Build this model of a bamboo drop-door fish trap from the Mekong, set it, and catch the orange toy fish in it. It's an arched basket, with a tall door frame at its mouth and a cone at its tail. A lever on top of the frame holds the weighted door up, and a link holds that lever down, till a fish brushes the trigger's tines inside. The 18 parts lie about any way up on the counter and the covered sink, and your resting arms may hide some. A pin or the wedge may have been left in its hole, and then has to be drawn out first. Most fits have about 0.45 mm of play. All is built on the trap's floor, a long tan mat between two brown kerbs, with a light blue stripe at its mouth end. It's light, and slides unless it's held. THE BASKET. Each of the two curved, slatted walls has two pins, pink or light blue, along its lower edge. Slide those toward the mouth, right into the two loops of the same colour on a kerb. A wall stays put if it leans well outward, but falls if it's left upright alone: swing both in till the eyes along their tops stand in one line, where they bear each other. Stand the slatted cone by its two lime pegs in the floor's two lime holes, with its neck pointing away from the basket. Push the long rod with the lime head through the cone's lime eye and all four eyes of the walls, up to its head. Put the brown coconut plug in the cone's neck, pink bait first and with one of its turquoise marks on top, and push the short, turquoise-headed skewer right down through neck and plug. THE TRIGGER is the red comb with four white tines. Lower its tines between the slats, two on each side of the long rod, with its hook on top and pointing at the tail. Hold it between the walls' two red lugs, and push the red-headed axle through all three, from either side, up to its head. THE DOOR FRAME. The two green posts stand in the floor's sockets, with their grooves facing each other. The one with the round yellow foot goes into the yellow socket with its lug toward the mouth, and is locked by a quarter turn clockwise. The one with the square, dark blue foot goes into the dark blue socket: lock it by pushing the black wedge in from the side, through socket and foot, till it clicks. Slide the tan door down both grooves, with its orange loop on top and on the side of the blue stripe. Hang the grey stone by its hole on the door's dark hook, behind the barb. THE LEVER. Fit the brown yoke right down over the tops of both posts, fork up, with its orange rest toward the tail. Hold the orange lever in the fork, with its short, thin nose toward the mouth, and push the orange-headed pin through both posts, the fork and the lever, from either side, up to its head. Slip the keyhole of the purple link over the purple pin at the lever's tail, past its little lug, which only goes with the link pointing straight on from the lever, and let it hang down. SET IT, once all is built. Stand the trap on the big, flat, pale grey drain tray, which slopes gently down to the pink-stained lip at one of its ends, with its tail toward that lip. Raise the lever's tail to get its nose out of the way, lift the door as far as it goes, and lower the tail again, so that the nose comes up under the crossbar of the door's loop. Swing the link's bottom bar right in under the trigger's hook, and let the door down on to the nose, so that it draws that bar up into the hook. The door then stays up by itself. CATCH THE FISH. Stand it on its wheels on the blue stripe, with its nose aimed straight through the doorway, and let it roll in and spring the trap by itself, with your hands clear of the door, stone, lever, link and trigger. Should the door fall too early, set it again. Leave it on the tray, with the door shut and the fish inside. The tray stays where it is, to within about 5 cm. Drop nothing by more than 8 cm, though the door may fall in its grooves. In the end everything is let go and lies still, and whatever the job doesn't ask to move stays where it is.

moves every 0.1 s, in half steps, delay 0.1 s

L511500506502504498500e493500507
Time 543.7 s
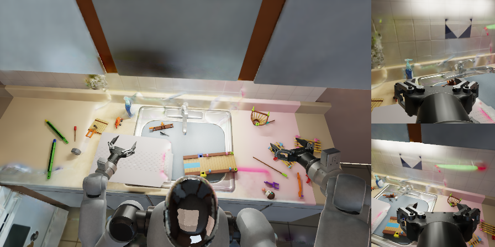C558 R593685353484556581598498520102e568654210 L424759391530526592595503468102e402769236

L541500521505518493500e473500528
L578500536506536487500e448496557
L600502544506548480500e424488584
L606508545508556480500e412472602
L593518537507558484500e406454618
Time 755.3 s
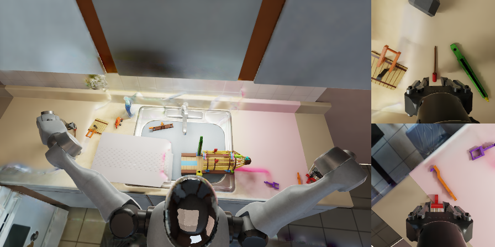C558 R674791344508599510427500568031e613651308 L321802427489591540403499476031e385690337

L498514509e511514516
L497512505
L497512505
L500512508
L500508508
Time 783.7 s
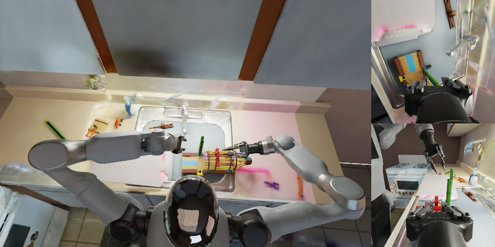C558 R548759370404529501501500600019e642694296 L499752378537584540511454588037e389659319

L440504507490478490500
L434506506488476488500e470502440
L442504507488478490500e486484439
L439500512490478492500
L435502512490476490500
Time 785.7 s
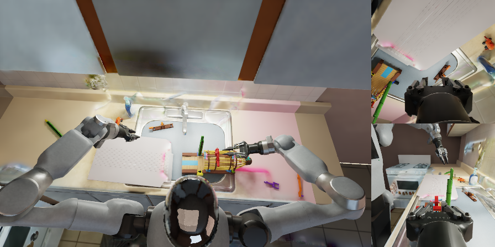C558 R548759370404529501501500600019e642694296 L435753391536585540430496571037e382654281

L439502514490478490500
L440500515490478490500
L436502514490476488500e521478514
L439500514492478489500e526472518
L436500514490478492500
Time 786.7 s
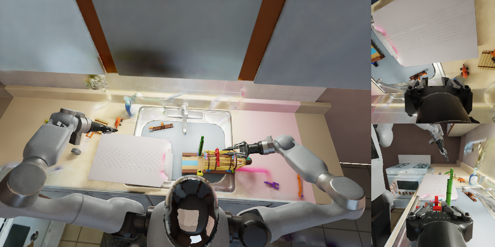C558 R548759370404529501501500600019e642694296 L403753398535585539409521536037e388647288

L438500516492478491500e518490539
L436498516490476488500e526486550
L433502513490478492500
L434506515493478495500
L434510517495476497500e516496542
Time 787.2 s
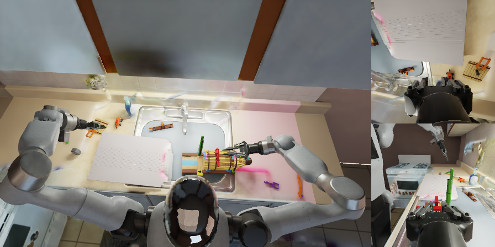C558 R548759370404529501501500600019e642694296 L387753401535586539406531515037e391647296

L436514514496476499500e525492548
L435520512499478504500
L433526513501478506500
L435532512501478506500e508504531
L463520507501488504500e518496531
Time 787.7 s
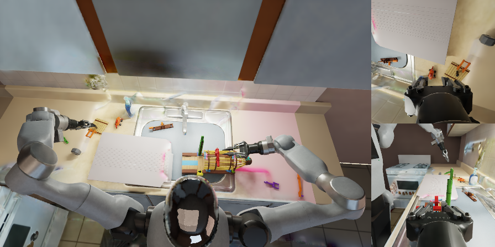C558 R548759370404529501501500600019e642694296 L371758405525586544405530495037e392647303

L460522504501488508500
L447526512504482509500
L438538508504478509500
L462528505503486506500e504506520
L462528505501486506500e506506523
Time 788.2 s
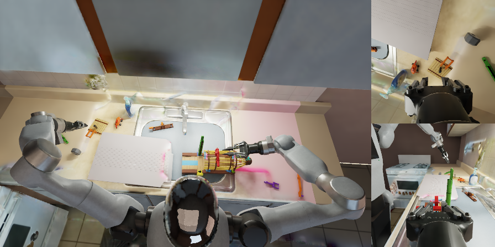C558 R548759370404529501501500600019e642694296 L357764408511586549405523481037e393648308

L451532509502482510500
L439536510504478511500
L463526507503486506500
L465526507503486506500
L448528514504482509500
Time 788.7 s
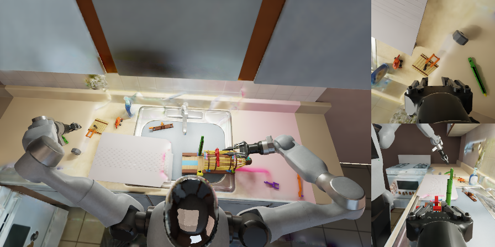C558 R548759370404529501501500600019e642694296 L345770409497585552407517467037e392651312

L439538512504478511500
L461526507503486507500
L463526507503486506500
L448528514504482509500
L439536512504478511500
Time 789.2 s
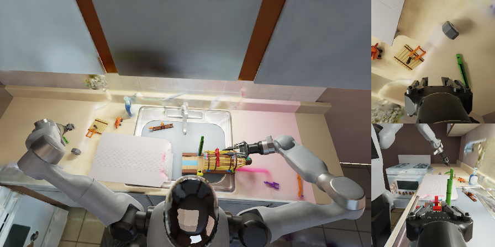C558 R548759370404529501501500600019e642694296 L331777412481583553412510453037e390656316

L461524509503486506500
L461524509503486506500
L445528512504482509500
L437538512504478511500
L459524508503486507500
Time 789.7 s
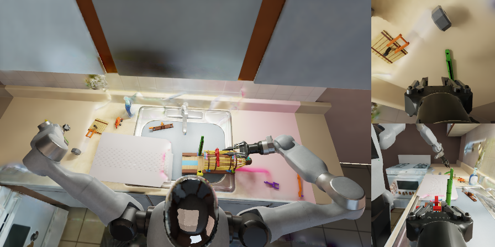C558 R548759370404529501501500600019e642694296 L317784414466579551420504440037e387664322

L461522509503486507500
L452522513503484507500
L455528509503484507500
L461518509503486507500
L481514506503492504500
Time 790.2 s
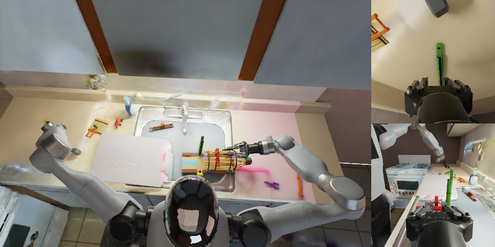C558 R548759370404529501501500600019e642694296 L306790416453575547429501429037e385672327

L483510505503494504500
L480512504503494504500e503516518
L482512503500494502500
L486508503500496502500
L489504506502496502500
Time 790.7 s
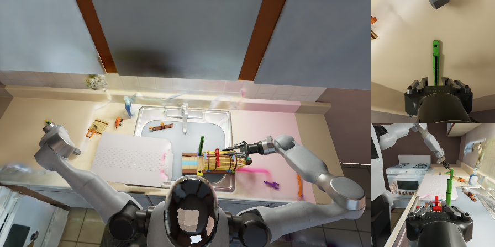C558 R548759370404529501501500600019e642694296 L301793417449573545433500425037e385677330

L491508504502496502500
L490510502500496502500
L490508502500494502500
L492504501
hold
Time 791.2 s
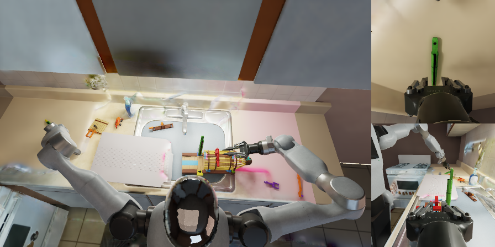C558 R548759370404529501501500600019e642694296 L298794418446572544436499423037e385680332

hold
L502504500
L504504499
L502504500
hold
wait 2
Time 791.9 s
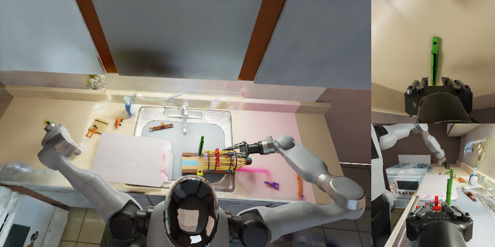C558 R548759370404529501501500600019e642694296 L298794418445571544437499423037e385681333

hold
L490514510
L479530518498500502500
L472534522
L474526521
L477518519
L484510513
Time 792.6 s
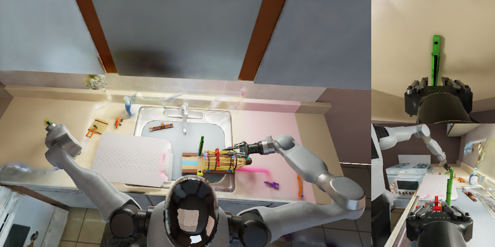C558 R548759370404529501501500600019e642694296 L293802422445571543437498423037e384690337

L488508512498500502500
L488510510
L490510510
L492506510
L492506510
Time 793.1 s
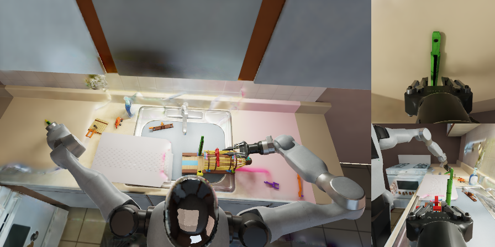C558 R548759370404529501501500600019e642694296 L290805424444571542437497422037e385696339

L492508510
L494506509
L497500507
L501498506
L503498504500502500463
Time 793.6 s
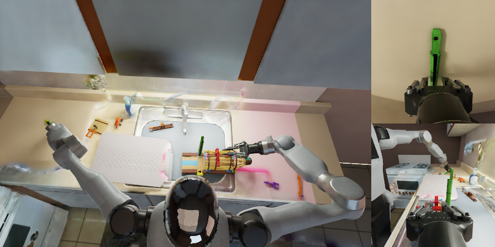C558 R548759370404529501501500600019e642694296 L289806425444571543437497422037e385700340

L503500504500502500463
L502500502500500500474
L502500502500500500482
L500500500500500500482
L500500500500500500482
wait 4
R498494498505496493519 L500484500
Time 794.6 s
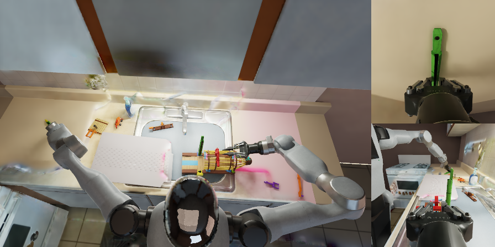C558 R548759370404529501501500600019e642694296 L289806425444571543437497423019e385699340

R495486497511494484519 L500468500
R489476498516490479513 L506448497
R487470496520488476500 L513440493
R487470496520488476500 L534444487500496498490
R485468497520488476500 L550452482502494498490
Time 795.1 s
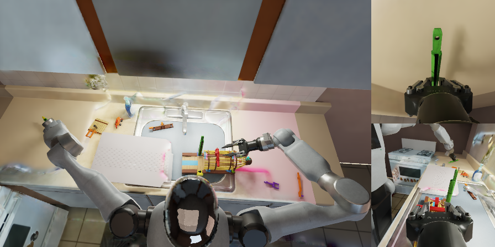C558 R546756370411545499493490599037e641690294 L290795425444571543437497422019e385690337

R489478496515490481500 L548470483
R489478496513492485500 L553486478499496496490e519448490
R491482496513492483500 L562490472497492496490e523446494
R489478496515490481500 L572486474500494498490
R491484498512494488500 L547494481
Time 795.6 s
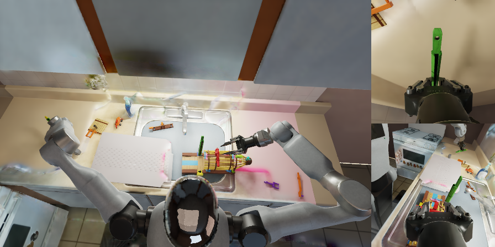C558 R544752369420560499483479596037e640684292 L303787420442571540441499419019e389674333

R491486498510494488500 L548500477499496496490
R493486495511492484500e489468498 L556490475500492498490
R491480496515490481500 L573484478500492498490
R493486497510494488500 L553494480
R493486497510494488500 L551496478499496496490
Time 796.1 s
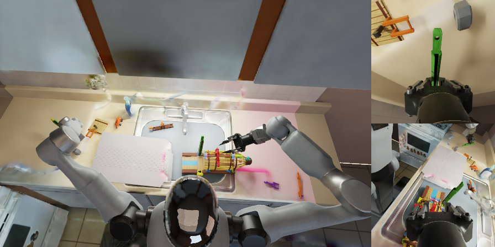C558 R543748369429570501474472593037e637678292 L317784416441572538446500416019e393664330

R495484497513492483500 L558490473500492498490
R491478496515490481500 L573484476500492498490e536458495
R491486498510494488500 L554494482e526472499
R493488497510494488500 L549492480500496498490
R494488499513492485500 L556488473502494498490
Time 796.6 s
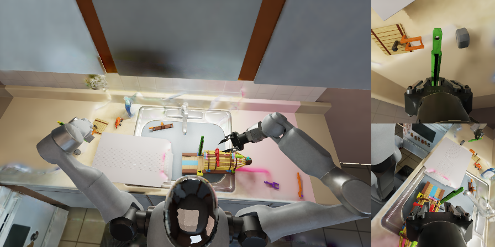C558 R541745368438578504465468588037e635672291 L330781410441573534450501413019e399657329

R491484498515490483500 L571484476502494498490
R493488497510492488500 L551494480
R494492499513492491500 L552494482500496498490
R494494501517490491500 L559488477500492498490
R490490500519488490500 L573484478500494498490e535470493
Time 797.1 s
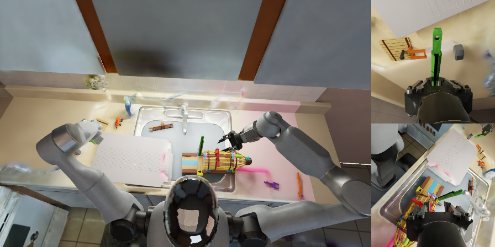C558 R540743369446584510456462581037e633668291 L344778405440573531456502410019e403651326

R492492500513492493500 L552490482
R492496500513492495500e494488491 L549492480500496498490
R494498503517488495500e496490489 L558488475499492496490
R494500501519486492500 L573484478501494496490
R494500501513492495500 L550490484
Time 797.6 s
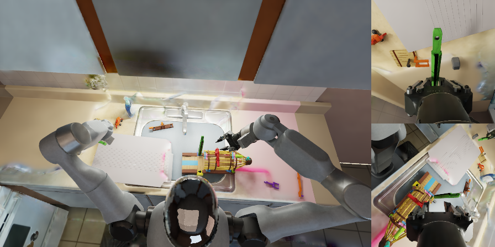C558 R539742370450585518446454571037e632666289 L359775399439574528461503408019e409645324

R492500500513490495500 L552494482497496496490e528482497
R493498503518488497500 L559490477495492493490e534480496
R490496502520486496500 L572486480497494493490
R494498499514492497500 L548492485497496494490
R492498501514492497500 L550494482494496491490
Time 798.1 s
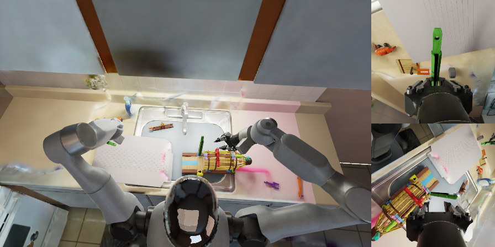C558 R537742371452584525438447558037e633667287 L373772394442578523466503406019e415641322

R493498505518488497500 L559492479493492487490
R490498502520486496500 L572490480493494487490e524482487
R494498499514492497500 L550494486494496491490e521486494
R492498500514490497500 L548494485494496491490
R493496503517488495500 L559494481491494485490
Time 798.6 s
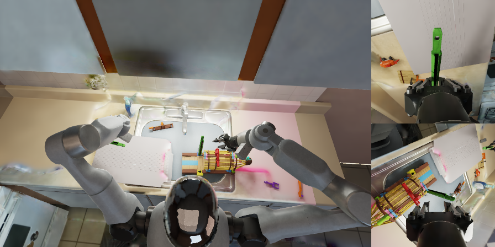C558 R536742372452582533432442545037e634669285 L387771389448584515472500404019e419638319

R490498502519488494500 L572490480491494483490
R492498500514490497500 L547492489496496489490
R491498498512490498500 L547492489496496489490
R490496502516488497500 L561494480491492485490e509494496
R486496501520484496500 L572492482491492483490e511494496
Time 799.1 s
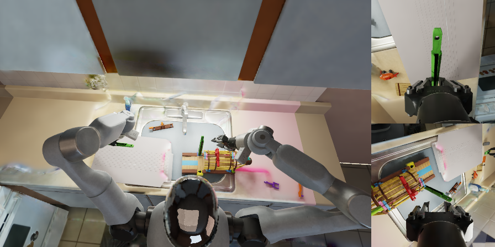C558 R535742373452579539426440530037e635670284 L401770383459591506477496403019e419636316

R489498498514490497500 L547492491496496491490
R485496495510488500500 L547492489494496491490
R479494496514484499500 L561494480491494485490
R477494496514482499500e498496498 L570492483491494483490
R482498493508488499500e498494498 L546494487494494489490
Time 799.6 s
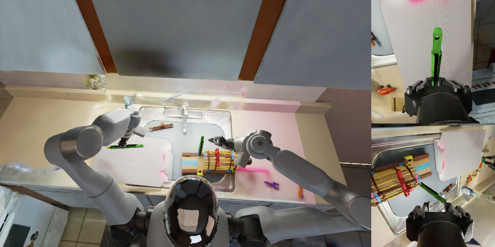C558 R531740374448574544422438511037e637673283 L417769379470595497482491402019e420635316

R483496495509488496500 L549494489496494489490
R472492493512482498500 L561494480493494485490
R467494488512478498500 L569492479491494483490
R478498492508486499500 L547492489494494489490
R478496492508486499500 L547494489494494489490
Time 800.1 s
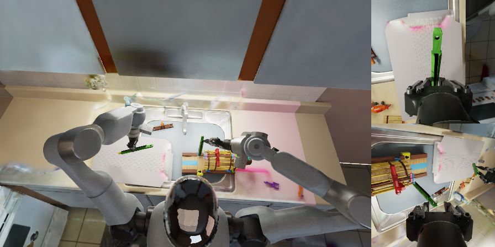C558 R525738373443570543421439495037e636672284 L431767374482598489486487402019e419636316

R472494491510480498500 L559494481491494485490
R468494490512478498500 L569492479491494483490
R478496494508486499500 L546494487494494489490e509498504
R478496492506486501500 L546496487494494489490e511498504
R472494491510482500500 L560494483491494487490
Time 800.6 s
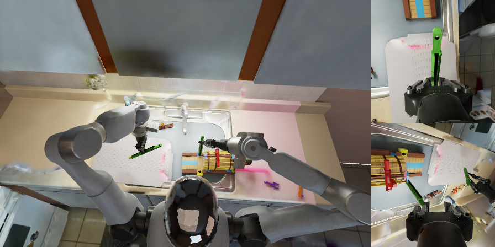C558 R519737371438567540422441478037e635671287 L445766369494598482490481402019e419636317

R468492492512480498500e490486514 L569494479491494485490
R478496494508486499500e490484510 L546496487494494489490
R478496494508484499500 L546496485494494489490
R472492493512480498500 L561494480491492485490
R466490492514478497500 L569492477491494483490
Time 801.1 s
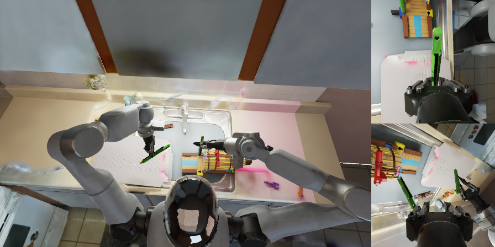C558 R512735369433564536426445460037e634669290 L460764364507597475493476403019e420637319

R460490491516474497500 L565492477491494485490
R455490490516468497500 L565494479491492485490
R457496490516466499500 L538498487494496491490
R460502493514466499500 L509500496e508498500
R466512492512466498500e475482541 Le510496498
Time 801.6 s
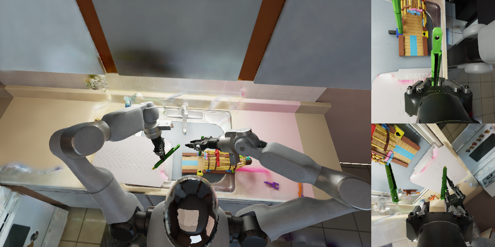C558 R501733367424561524442455432037e630667299 L473763360519593469494470405019e419639321

R471518497509464496500e470478544
R478526500507464497500
R478528502507464497500
R476526501507464497500
R478524502508468499500e459482551
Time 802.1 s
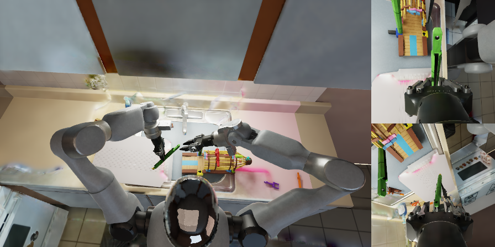C558 R495738365422562505465463414037e624665309 L473763360519593469495470405019e420638321

R487516505504480499500e467480531
R493516503504484497500
R490512502504482499500
R488512502504484499500
R491512504504486499500
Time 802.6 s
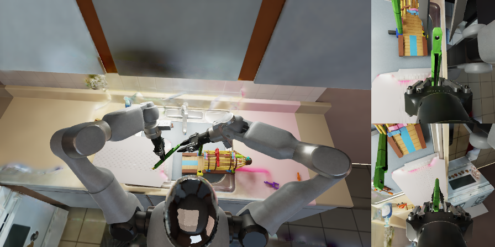C558 R492742365422563492483467407037e617662318 L473763360519593469494470405019e420638321

R490510500504486499500
R490510500502486498500
R490510500504486497500
R494506503502492500500
hold
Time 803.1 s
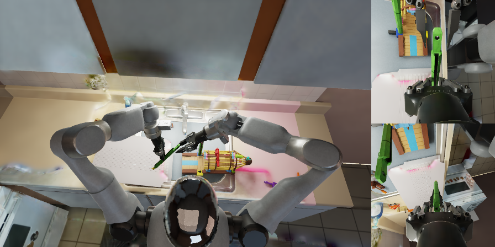C558 R489744365425564485494470405037e613662323 L473763360519593469495470405019e420638321

hold
hold
hold
R487512498
R475524495
R470528490
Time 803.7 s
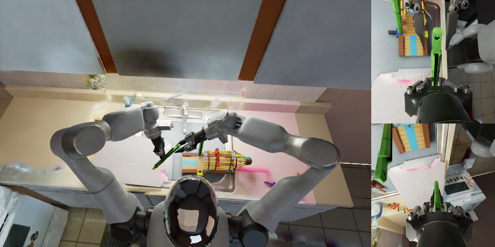C558 R488746366425564485494470405037e612663325 L473763360519593469495470405019e420638321

R473524489500500500500
R478520492
R486514492
R489510494
R489508496
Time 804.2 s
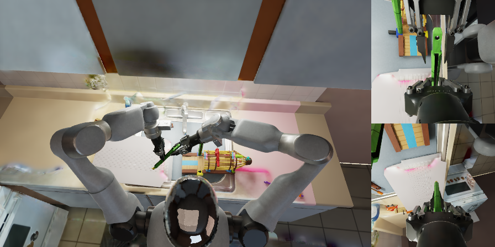C558 R483750364425564485494470405037e608664329 L473763360519593469495470405019e420638321

R489510494
R489510494
R489510494
R489508496
R491506498e489492504
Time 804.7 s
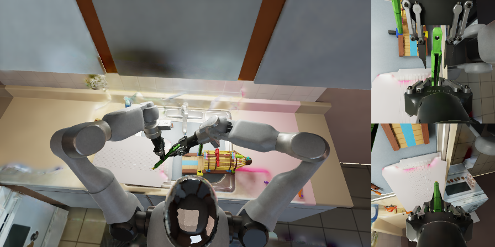C558 R480753364425564485494470405037e607664331 L473763360519593469494470405019e420638321

R495504497e492492500
hold
R502500500500500500463
R500500500500500500463
R500498500500500500474
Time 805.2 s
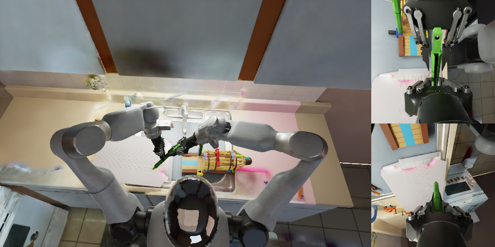C558 R479753363424564485494470405023e605663332 L473763360519593469495470405019e420638321

R500498500502500500482
R500500500500500500482
R500500500500500500482
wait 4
L500500500500500500520
L500500500500500500520
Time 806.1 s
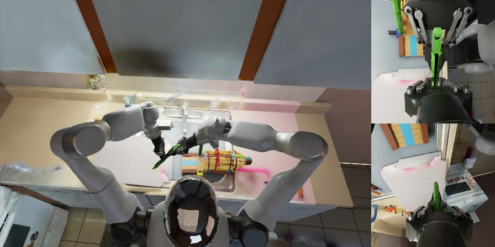C558 R479753363425564485494470405019e605663332 L473763360519593469494470405020e420638321

L500500500500500500517
L500500500500500500506
hold
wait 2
R520502498505498493490 L497486505
R540504495507496484490 L494472509
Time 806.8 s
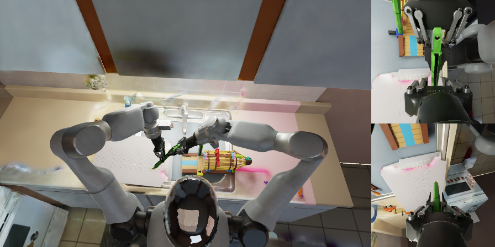C558 R480753363425565485494471404019e605662331 L473763360519593469494470405037e420638321

R558504493510496478490 L495464517504498497500
R568504493513494473490 L497464519503498493500
R574504492515494471490e490444447 L507482513504498487500
R574504492515494471490e483440444 L514500510507496482500
R551506492510494478490 L511506502506496487500
